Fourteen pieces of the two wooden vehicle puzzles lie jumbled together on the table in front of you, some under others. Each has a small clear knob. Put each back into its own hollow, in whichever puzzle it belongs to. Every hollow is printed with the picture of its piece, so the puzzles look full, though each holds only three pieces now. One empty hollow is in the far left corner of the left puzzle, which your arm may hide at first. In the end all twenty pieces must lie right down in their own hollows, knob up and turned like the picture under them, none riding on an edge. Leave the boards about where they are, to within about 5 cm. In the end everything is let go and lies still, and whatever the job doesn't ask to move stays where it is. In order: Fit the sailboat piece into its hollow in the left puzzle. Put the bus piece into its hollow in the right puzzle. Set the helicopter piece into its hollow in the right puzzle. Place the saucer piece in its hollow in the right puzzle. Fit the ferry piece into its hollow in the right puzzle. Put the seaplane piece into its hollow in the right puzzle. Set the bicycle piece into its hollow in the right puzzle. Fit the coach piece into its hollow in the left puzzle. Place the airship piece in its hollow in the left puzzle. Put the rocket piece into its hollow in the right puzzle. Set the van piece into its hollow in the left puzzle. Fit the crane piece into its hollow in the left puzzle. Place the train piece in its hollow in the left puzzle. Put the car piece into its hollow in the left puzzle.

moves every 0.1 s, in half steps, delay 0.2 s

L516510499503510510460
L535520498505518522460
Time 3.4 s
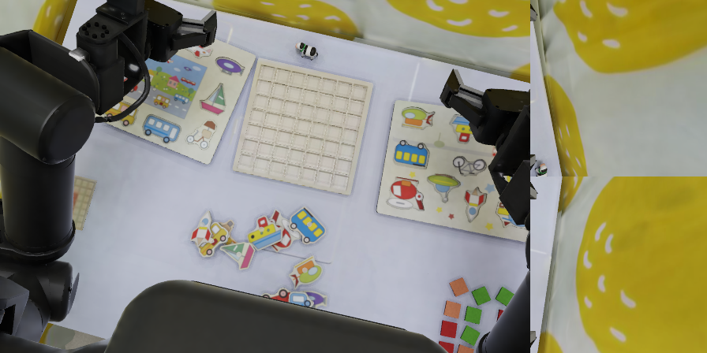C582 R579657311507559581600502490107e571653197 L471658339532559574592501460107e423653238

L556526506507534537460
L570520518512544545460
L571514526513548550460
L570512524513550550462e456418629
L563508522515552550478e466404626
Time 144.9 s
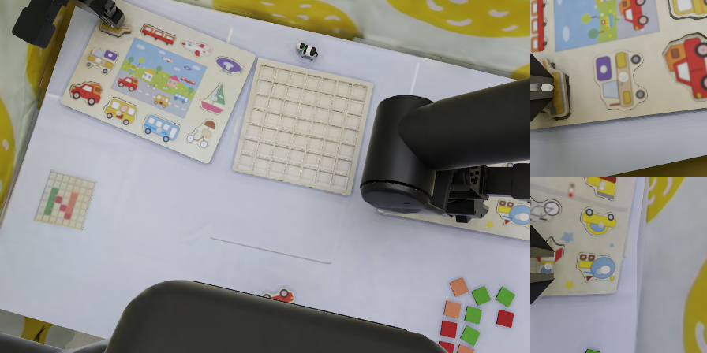C582 R590692268563578492488500401016e577581267 L430705353514599502414511550007e417598294

L508500498513502509494
L508502498513502507494
L508500498508500504494
L506498498
L504498501
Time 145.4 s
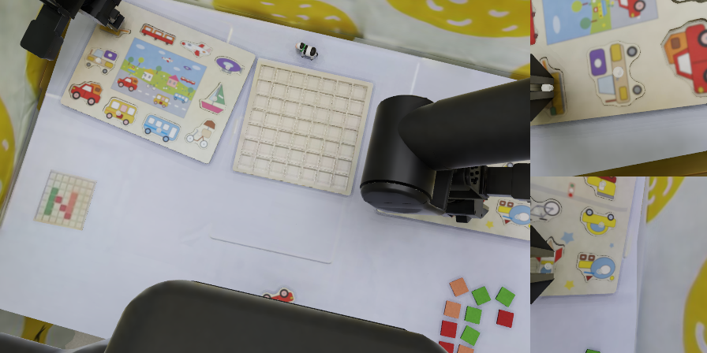C582 R590692268563578492488500401016e577581267 L429706353506599512413500550007e412597292

hold
hold
L503498501499500498514
L503498501499500498511
L500492500500502500509
L500488500
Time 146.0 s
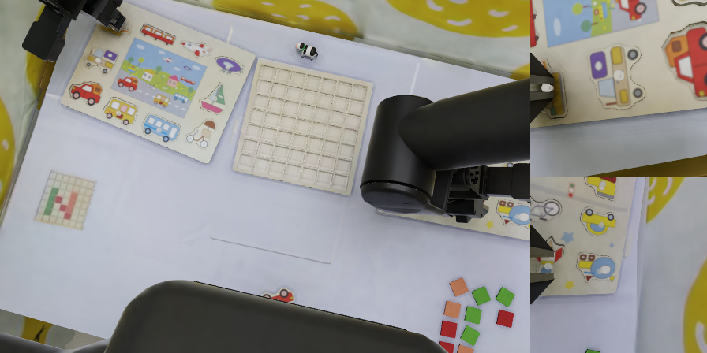C582 R590692268563578492488500401016e577581267 L430706352507599511413501550015e411596292

L500476500
L500466500
L514458479496502501500
L531458457490506501500
L556460424477518501500
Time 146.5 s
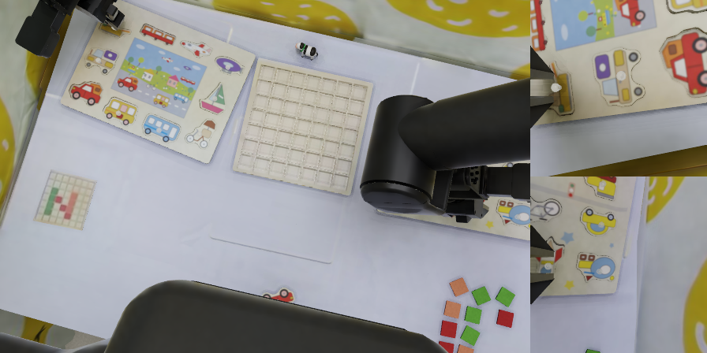C582 R590692268563578492488500401016e577581267 L430700351506599510414500551017e410593292

L571460405468526504500
L581466395463534501500
L578472394461536497500
L571480392465536494500
L571484390465538490500
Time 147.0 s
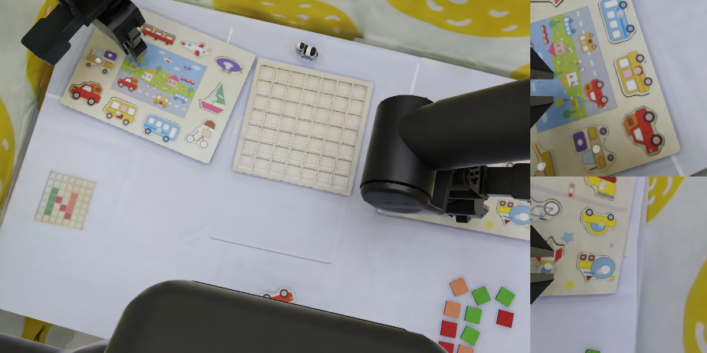C582 R590692268563578492488500401016e577581267 L447691327505598481427517566017e413588294

L569486386468538485500
L569488384473536481500
L566492381478536477500
L565494379481536472500
L563498374487534466500
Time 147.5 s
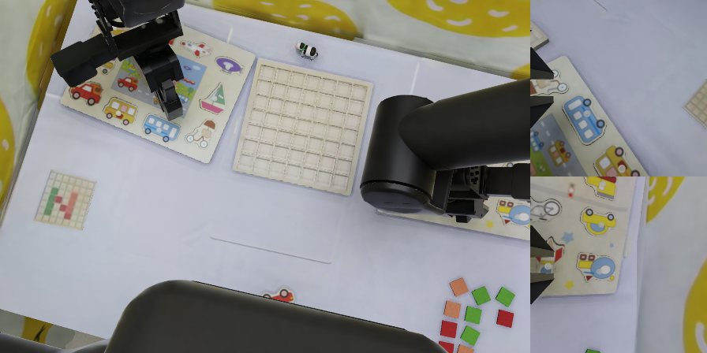C582 R590692268563578492488500401016e577581267 L465688299508589455455544578017e417587296

L561500372493532463500
L556500370498532461500
L554502370502530460500
L551504367508528458500
L548506366514526456500
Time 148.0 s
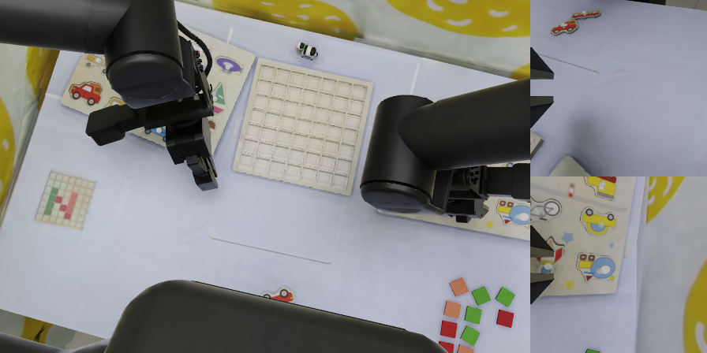C582 R590692268563578492488500401016e577581267 L479688271521583448492555583017e411591293

L545508361518526457500
L540510358522524457500
L537514357527520458500
L533518356529518460500
L530522361525516467500
